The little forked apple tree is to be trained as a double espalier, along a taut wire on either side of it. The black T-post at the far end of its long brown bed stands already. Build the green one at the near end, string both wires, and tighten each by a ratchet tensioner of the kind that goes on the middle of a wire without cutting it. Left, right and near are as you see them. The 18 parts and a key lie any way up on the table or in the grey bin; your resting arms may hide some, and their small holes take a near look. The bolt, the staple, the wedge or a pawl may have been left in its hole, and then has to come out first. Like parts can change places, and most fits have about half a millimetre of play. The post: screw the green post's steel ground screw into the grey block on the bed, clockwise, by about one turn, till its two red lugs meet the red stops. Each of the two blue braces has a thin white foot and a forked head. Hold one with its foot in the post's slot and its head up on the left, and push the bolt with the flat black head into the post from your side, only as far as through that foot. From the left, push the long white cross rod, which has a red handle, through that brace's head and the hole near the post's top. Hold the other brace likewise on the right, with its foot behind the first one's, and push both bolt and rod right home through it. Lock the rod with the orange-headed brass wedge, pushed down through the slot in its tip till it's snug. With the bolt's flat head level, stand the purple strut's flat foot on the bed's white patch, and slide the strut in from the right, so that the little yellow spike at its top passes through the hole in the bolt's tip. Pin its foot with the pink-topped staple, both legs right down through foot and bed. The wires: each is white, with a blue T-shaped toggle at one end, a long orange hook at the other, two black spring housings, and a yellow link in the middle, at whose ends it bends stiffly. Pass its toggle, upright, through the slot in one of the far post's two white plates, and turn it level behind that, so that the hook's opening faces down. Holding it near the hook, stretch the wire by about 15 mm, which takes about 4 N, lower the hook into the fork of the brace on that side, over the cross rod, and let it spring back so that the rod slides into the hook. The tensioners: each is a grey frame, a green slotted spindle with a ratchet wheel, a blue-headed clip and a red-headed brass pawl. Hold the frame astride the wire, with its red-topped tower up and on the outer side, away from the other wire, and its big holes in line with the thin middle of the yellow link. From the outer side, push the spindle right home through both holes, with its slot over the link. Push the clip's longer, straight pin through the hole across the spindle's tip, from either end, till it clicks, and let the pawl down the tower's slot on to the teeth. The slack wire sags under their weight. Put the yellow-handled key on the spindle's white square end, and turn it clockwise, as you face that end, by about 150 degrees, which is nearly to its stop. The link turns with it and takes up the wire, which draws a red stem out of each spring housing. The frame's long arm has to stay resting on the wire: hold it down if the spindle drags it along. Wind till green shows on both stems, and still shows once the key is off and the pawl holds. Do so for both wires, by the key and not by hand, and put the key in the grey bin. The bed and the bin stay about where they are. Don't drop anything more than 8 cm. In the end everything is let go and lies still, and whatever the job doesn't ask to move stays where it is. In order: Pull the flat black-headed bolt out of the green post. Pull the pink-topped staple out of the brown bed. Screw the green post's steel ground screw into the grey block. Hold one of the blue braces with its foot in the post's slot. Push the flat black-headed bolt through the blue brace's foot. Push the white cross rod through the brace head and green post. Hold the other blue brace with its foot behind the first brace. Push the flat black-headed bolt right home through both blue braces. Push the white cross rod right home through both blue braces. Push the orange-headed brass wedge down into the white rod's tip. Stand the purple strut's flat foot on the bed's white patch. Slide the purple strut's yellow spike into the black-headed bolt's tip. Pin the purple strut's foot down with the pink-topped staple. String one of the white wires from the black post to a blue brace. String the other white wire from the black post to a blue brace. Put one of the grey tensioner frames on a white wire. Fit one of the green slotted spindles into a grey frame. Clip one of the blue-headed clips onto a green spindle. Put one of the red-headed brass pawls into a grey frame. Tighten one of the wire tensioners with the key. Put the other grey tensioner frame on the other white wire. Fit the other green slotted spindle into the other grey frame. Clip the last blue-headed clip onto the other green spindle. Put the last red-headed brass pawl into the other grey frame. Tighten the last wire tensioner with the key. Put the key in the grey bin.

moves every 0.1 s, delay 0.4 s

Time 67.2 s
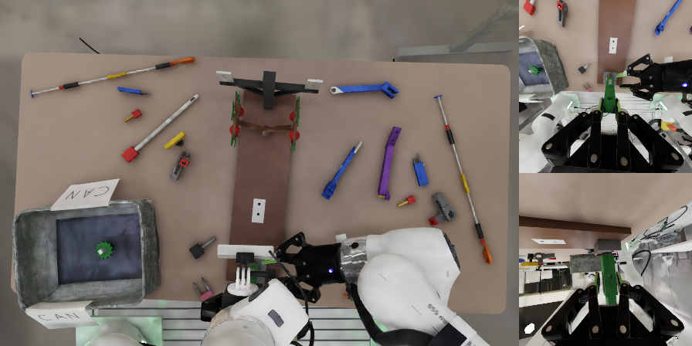C588 R499683200416549479524500403041e604575138 L491654200500600500600500494027e402578119

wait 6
L499501500500522500490
L499501500500543500490
L499501501500549500490
L500501501500549501490
L500501501500549500490
L500501501500549500490
